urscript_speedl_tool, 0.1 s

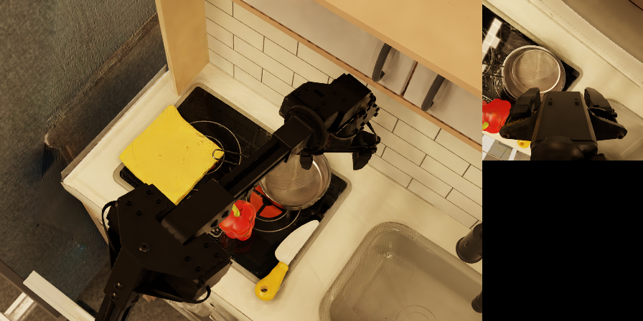R 115 769 350, 1 100 1, 100 -1 -1, 56. Camera 861, 0 91 41, 100 0 0

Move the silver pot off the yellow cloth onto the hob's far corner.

halt
